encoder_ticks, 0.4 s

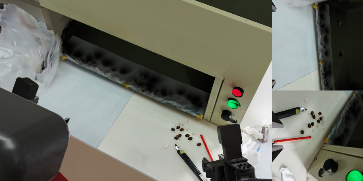R joints -1 -33 15 -113 -11 57 26, 434 -213 55, 49 38 -78, 62 -78 1, 33. L joints 33 14 2 -135 12 43 1, 352 229 91, 79 -11 -60, -14 -99 0, 107. Camera 6 -209 956, 49 26 -83, 47 -88 0
2039,1668,2215,766,1920,2691,2344,33,2419,2211,2066,517,2183,2540,2060,107

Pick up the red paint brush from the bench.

1937,1641,2305,875,1942,2651,2414,32,2419,2211,2066,517,2183,2540,2060,107
